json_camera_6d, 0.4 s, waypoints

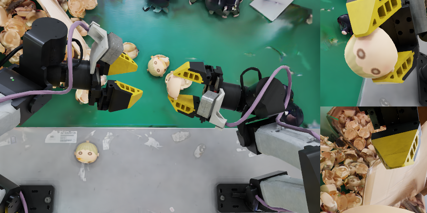R 34 -44 699, -98 -19 -6, 20 -86 -47, 51. L -53 -53 662, 94 7 32, 18 72 -67, 75. Camera 849, 6 -28 -96
{"right": {"position": [0.034, -0.044, 0.699], "rotation": [-0.038, 0.476, -0.879, 0.199, -0.858, -0.473], "gripper": 0.051}, "left": {"position": [-0.053, -0.053, 0.662], "rotation": [0.283, -0.692, -0.664, 0.175, 0.718, -0.673], "gripper": 0.075}}

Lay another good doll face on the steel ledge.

{"right": {"position": [0.033, -0.048, 0.694], "rotation": [-0.026, 0.499, -0.866, 0.211, -0.844, -0.493], "gripper": 0.040}, "left": {"position": [-0.052, -0.052, 0.667], "rotation": [0.274, -0.689, -0.671, 0.152, 0.720, -0.677], "gripper": 0.076}}
